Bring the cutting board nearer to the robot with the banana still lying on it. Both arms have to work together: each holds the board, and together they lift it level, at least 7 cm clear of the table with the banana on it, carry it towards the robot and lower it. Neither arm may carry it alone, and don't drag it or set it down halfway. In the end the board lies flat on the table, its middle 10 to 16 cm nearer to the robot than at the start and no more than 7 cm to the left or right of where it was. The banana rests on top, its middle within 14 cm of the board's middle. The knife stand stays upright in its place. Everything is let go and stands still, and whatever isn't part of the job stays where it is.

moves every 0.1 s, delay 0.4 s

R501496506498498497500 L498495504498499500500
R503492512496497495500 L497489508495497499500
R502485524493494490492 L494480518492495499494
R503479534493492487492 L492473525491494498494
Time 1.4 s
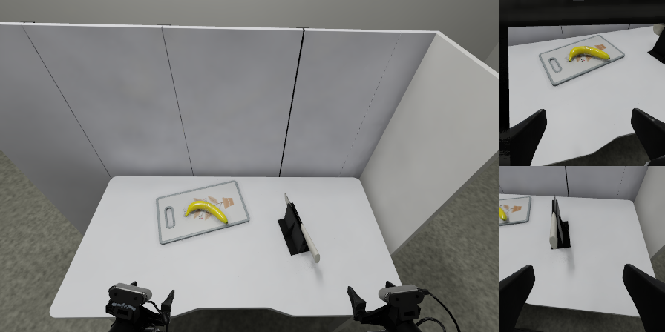C548 R580677302486550585599503514100 L439684303515555582598501481100

R502483528496494489495 L493479521494494498500
R498485531497493489493 L493481525495494498495
R495486535496493488493 L493482529493494499495
R493486536496492487500 L493482530493494498500
R488487539498490486493 L492484532494494499495
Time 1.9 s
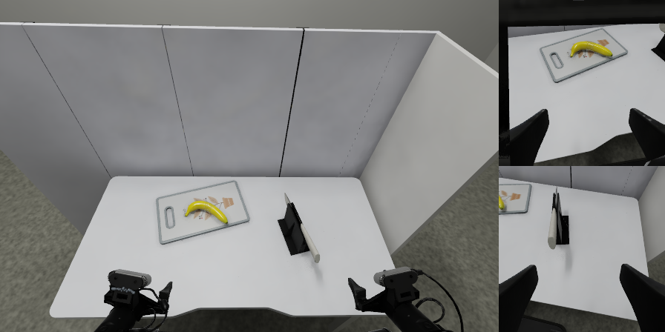C548 R580674309485559579597496522093 L437680307513563576599498484095

R485490540499490486493 L493487534494495498495
R483491540499491486500 L492488535495494498500
R480493540499492487493 L492490535495495499500
R476495539500491487493 L492493535495494499500
R473497539500490488500 L491494536495494499500
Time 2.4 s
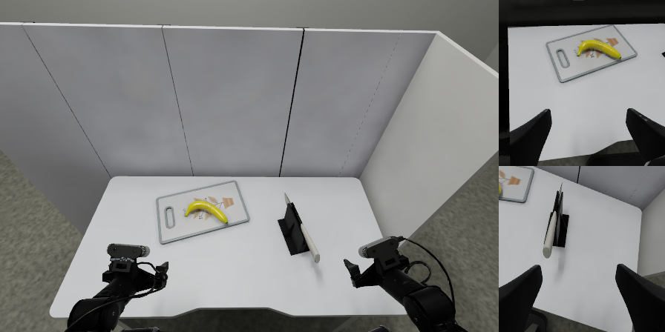C548 R577670321485567573592483534081 L435675317509572569600496492087

R481497528501493491500 L493495527497495500500
R479499527501493492494 L493497527498496500492
R475501528501492490494 L492499528497496500492
R469501532502490489500 L492501533496496499495
R476501525502492492500 L493500526497497499500
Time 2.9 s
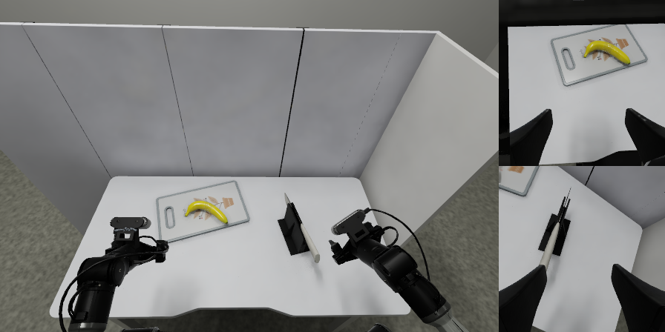C548 R568669336488572568583469547073 L432673329506579562600494499086

R474503524502492492493 L493502527498496500495
R470504524502491492493 L492504529497496500500
R465506527502490490500 L491505533497495500500
R473505521502492493500 L493503526498496500500
R472506520502492493494 L493506525498496500500
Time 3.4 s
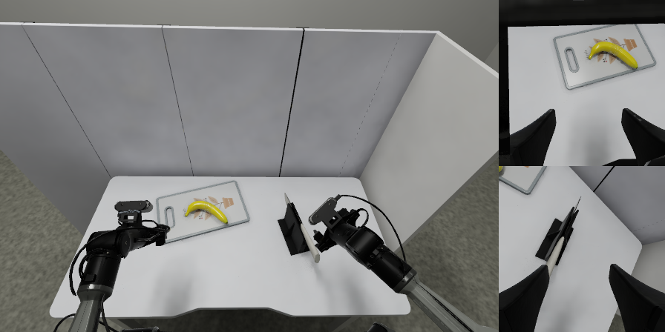C548 R558671346490574566572460556066 L430675339504583555600493503077

R468508520503491493494 L492506527498496500500
R462511522503490491500 L490509531497496500500
R471508517503492493500 L492507525498497500500
R471509515503492494493 L492508524498497500492
R468510515503492494493 L491510525498496500492
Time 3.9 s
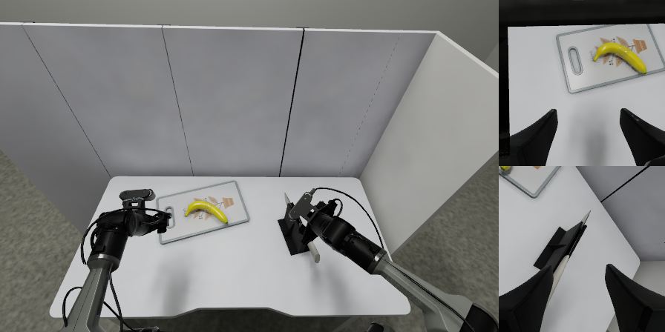C548 R546675353490575565561453564057 L428678348502587549600494507073

R462514517503490493500 L490513529497495500495
R470510513502493494500 L491510523498496500500
R470512511503493494493 L491511522498496500495
R468513511503492494493 L491513523498496500495
R463517512503490493500 L490517527498496500500
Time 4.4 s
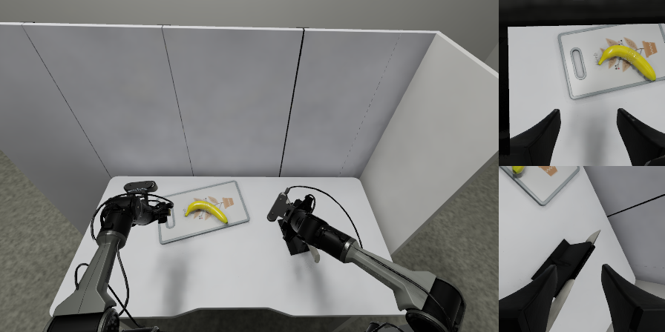C548 R533680359490575565547446570050 L426683357501590544599494511066

R470513510503492495500 L492513522499497500500
R470514508503492495493 L491514521499497500495
R467516508503491494493 L491515522498497501495
R462520508503490494500 L490519524498496501500
R471515506503492496500 L492514519499496501500
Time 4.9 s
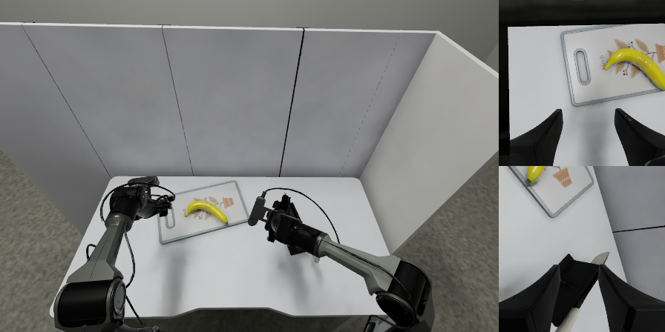C548 R521687363489575565534441574043 L423690365500593538599494515061

R471516505503492495492 L491515518499496500495
R469518505504492495492 L491517520498497500495
R463522505504491495500 L490521522498497500500
R472517504503493496500 L492517517499497500500
R472518503503492496500 L492517516499497501500
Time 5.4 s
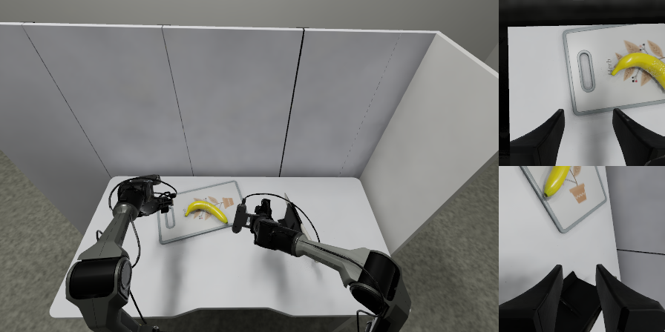C548 R509695365487575565520438576035 L421698371498594533598496518055

R470519503503492496500 L491519517498496501500
R465524503504490495500 L490523520498496501500
R473519502503492496500 L491518515499497500500
R473520502503492496500 L491519514499497500500
R472522502504492497500 L491521515499497500500
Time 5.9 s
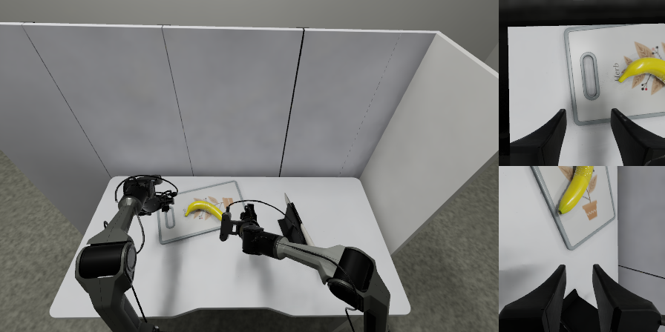C548 R497704365485574566508435575029 L419706376497596528598497521052

R467526502504491496500 L491525517498497501500
R474520501503493497500 L492519513499497501500
R475521503503493497500 L492519512499497501500
R477520506504493497500 L492518511499497501500
R477520507505493497500 L492519512499497500500
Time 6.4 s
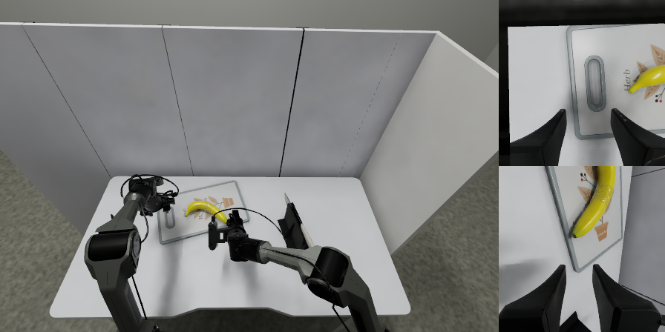C548 R486714365482573566495432574029 L417715381497597523597498524052

R480519506504494498500 L492517510499497500500
R483515505503495499500 L493514509
R488508504502497500500 L495508507
R491505506503498500500 L495506507
R492503508503498500500 L495505507501498501500
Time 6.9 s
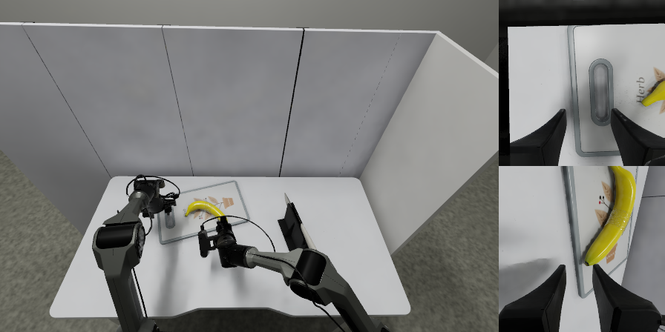C548 R477724366479572566485431570029 L415724384496598518596499527052

R493504509503499500500 L495506507
R494504509 L495506506
R495504510502499500500 L496506505500498501500
R496504510 L495506506
R496503510503499500500 L495505506
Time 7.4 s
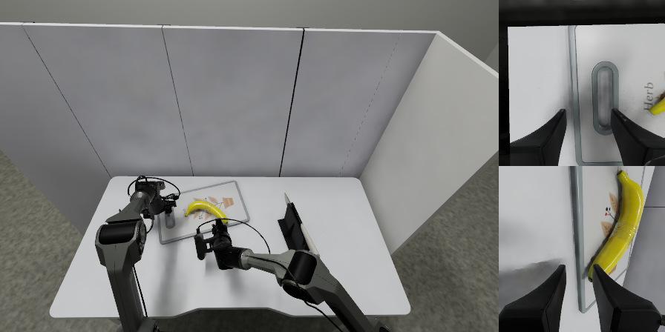C548 R473728368477571567482429568029 L414728385495598517596500528052

R498502509 L496504504
R500500508 L497501504
R501499507 L497500505
R502498507 L497500504
R502498507 L497500504
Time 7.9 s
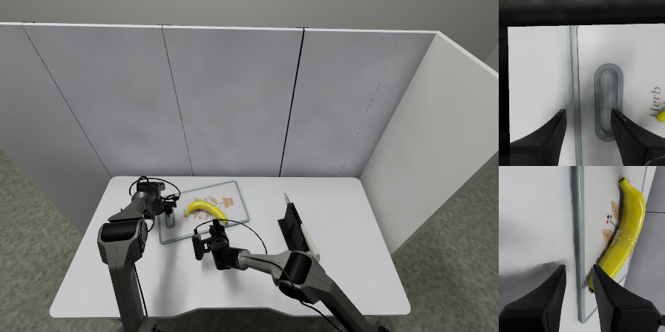C548 R470730369476570568480428567029 L414731385495599516596501529052

R502499505 L497499504
R501500503 L498499503
L499500502
L499500500
hold
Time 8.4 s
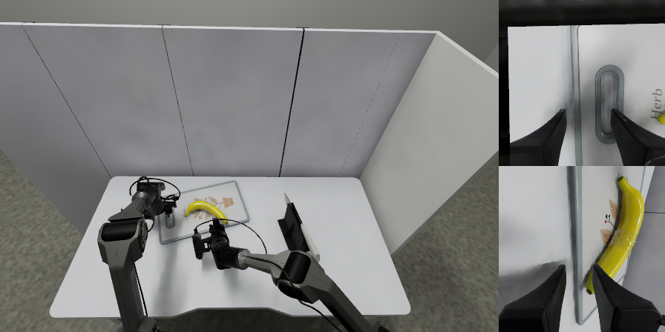C548 R470730370476569569480427566029 L413731386494599516596501529052

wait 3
R500500503 L500502501
R500501506 L500504501500499500500
R501502506 L500505502
R502503507500501499500 L499506502500498500500
R502503507 L499506503
R501502506 L500505503
R502502506 L500506502
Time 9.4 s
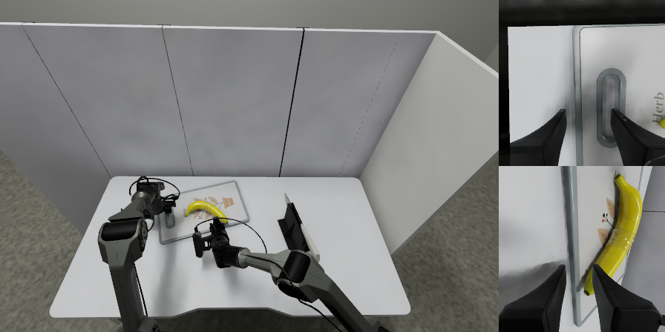C548 R470730372476568569481427566029 L413732387494598517595501530052

R502503506 L500507501
R502503506499501499500 L500508501
R502503504 L500508500
R502505502 L500506499
R502508500 L501504498
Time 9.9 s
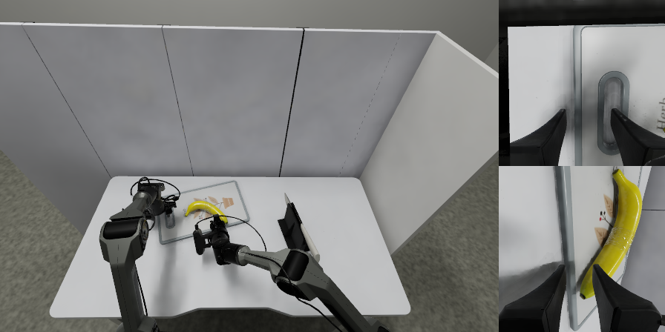C548 R470731375476568570481426565029 L412734387494598517595501531052

R502509500 L501502497
R502510500 L501502497
R501509500 L501502497
R500508500 L501502497
R501508500 L501502497
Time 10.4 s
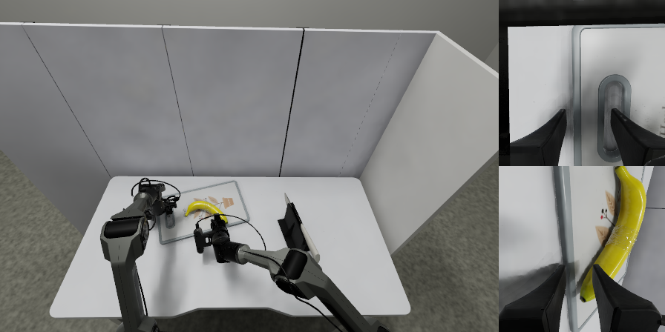C548 R471733376477568569481427566029 L412736388494598517595501531052

R501510500 L501502498
R501512499
R501514498
R502517498
R500500500500500500500 L500500500
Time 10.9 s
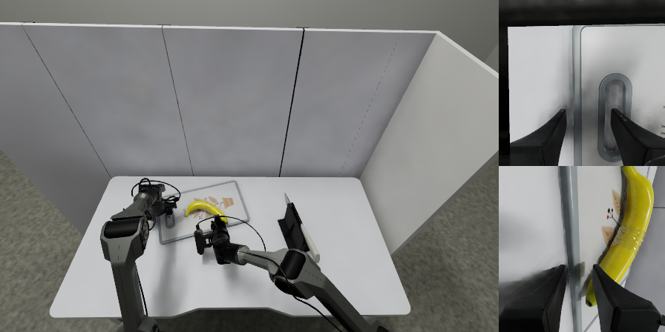C548 R471735376477568570482427565029 L412736388494598517595501532052

R500500500
R501502499
R501502499
R501502499 L500502500
R501502499 L501504501
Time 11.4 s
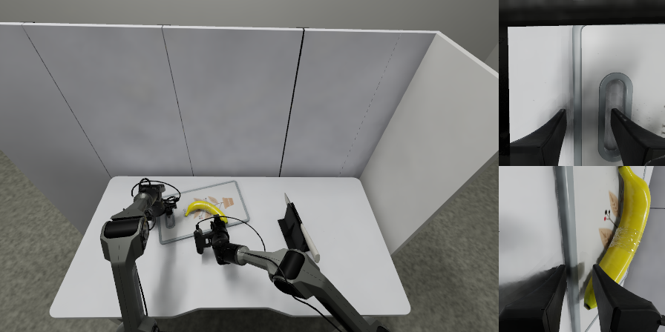C548 R470735377476567571483425564029 L412736388494598517595501532052

R501502499 L501507501
R501502499 L501509500
R501502499 L500508500
R501502499 L500508500
L500508500
L500500500
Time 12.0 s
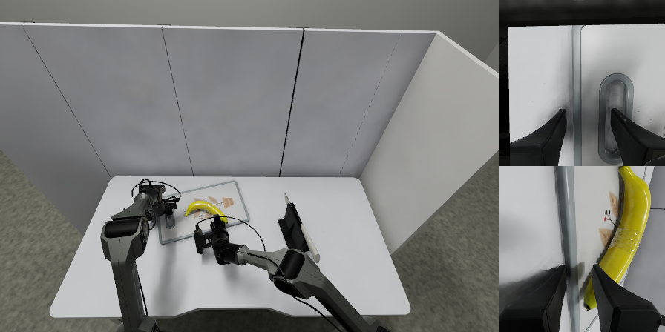C548 R470735377476567571482426564029 L412737388494598517595501532052

L500500500
hold
hold
L500499499
L500498499
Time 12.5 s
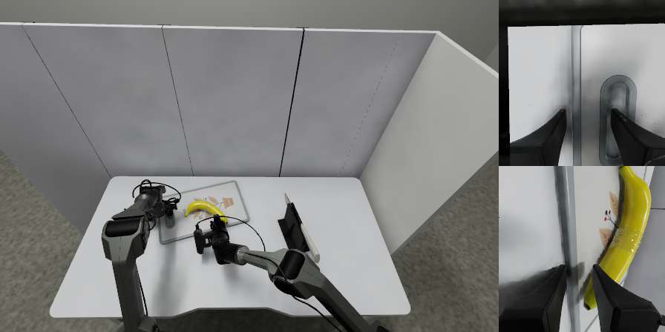C548 R470735377476567571482426564029 L412739388493598517595501532052

L500498499
L501498499
L501498499500500500460
L500498499500500500460
L500498499500500500463
L500498499500500500462
L500498499500500500462
L500494500499500501490
L501489500499500503490
L500484501499500505490
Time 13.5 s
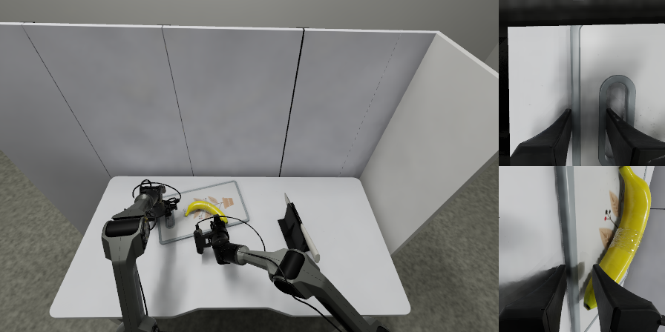C548 R470735377476567571482426564029 L412739388493598517595501532039

L500479501498500506490
L500481502498500506490
L500484501499500505490
L500489501499500503490
L499493501
L499495501
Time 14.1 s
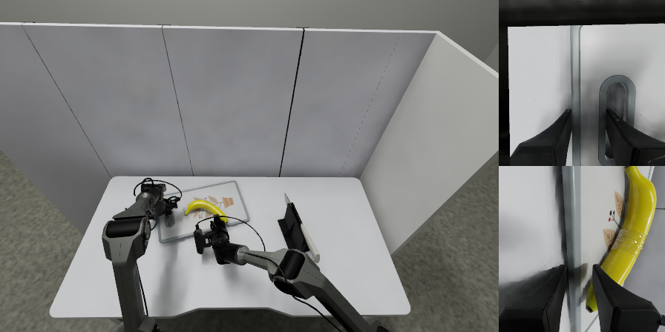C548 R470735377476567571482426564029 L412735388490598516595505532039

L499495502
L499496502
L499496502
L499497502
L499498501
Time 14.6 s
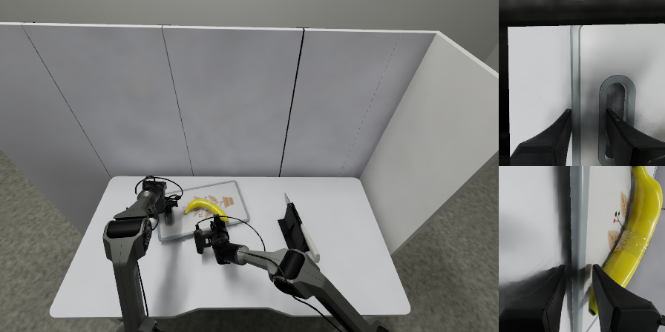C548 R470735377476567571482426564029 L413733388488598515595507532039

hold
hold
hold
R500497501
R499494501
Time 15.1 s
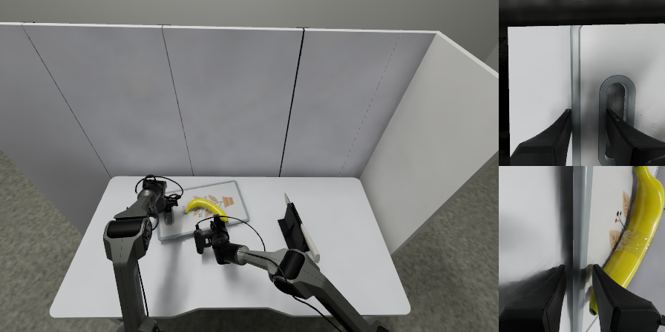C548 R470735377476567571482426564029 L412732388487598515595508531039

R499495503
R498495504
R497496505
R497497505
R497497505
R497497505
R498497504
R498497504
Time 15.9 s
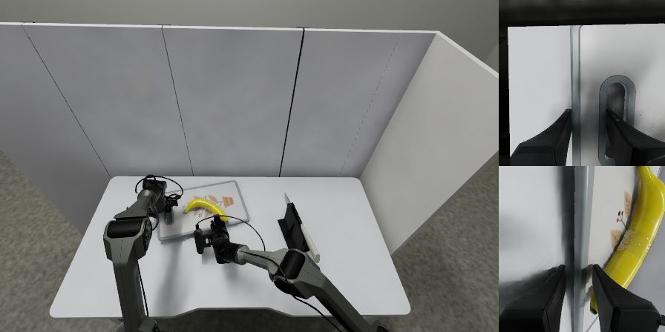C548 R470735377477568569482427566029 L412732388487598515595508531039

R498497504502500501472
R498498503502500501472
R499498501501500501484
R499499500501499499484
R499499500501499499484
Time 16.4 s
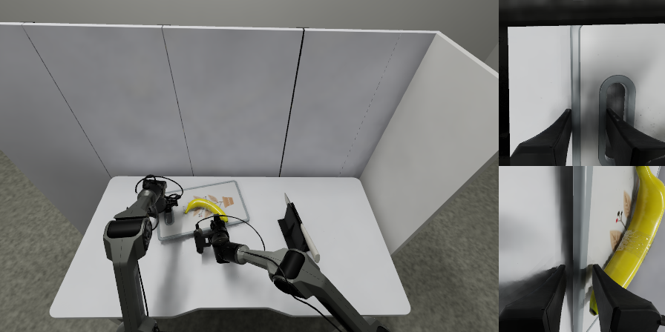C548 R470735377477568570482427565023 L412732388487598515595508531039

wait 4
R499494500501499497490 L500499500501500498490
R500489499502499495490 L500499500502500496490
R500478499502499494490 L501491500503500494490
R500468499502500493490 L502483500503501494490
R500456499502500495490 L502467502503502495490
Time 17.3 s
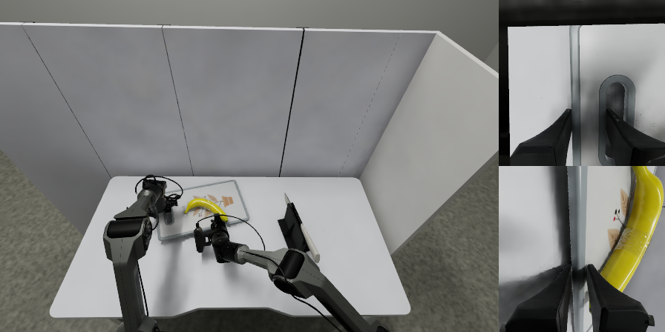C548 R470735378476567571484426565017 L412732388486598515594508532039

R501446500502500496490 L503455504504502496490
R502446501502500498490 L504451506504503498490
R503449501 L504452507504503499490
R503464500 L504467506504503499490
R502476499 L504480506503503499490
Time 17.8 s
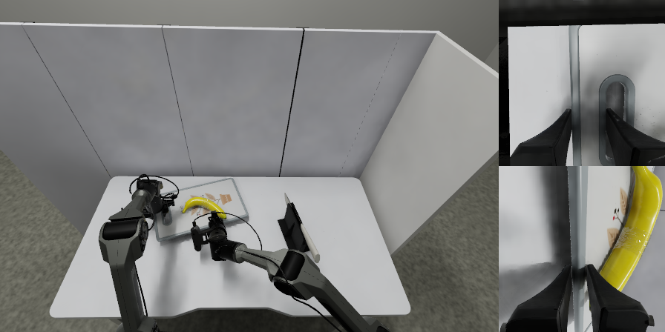C548 R469728378480568571479426564017 L411729386491599513594504534039

R502485499 L504488506503503499490
R502488499 L504491507503503499490
R502489500 L504492507504503499490
R502489500 L504492507504503499490
R501490500 L503493506503503500490
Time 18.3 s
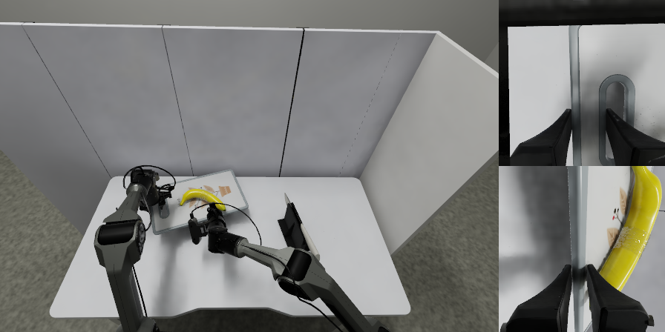C548 R469716378480567571478426564016 L411717386492599513594503535039

R500492500 L502493506503503500490
R499494500 L501494505503502501490
R498496499 L500496504502502501490
R498498499 L500498503
L500500503
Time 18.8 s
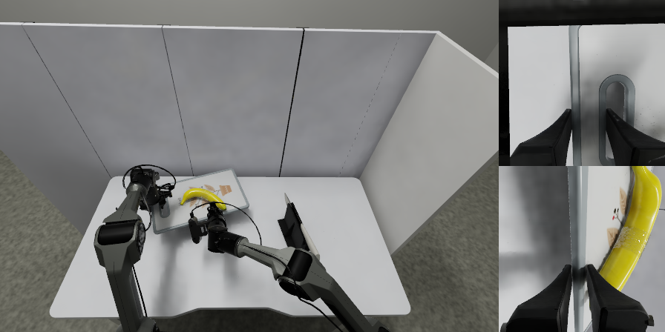C548 R470715378481567572477426563016 L412717387494599514594501534039

L500500502
hold
hold
hold
hold
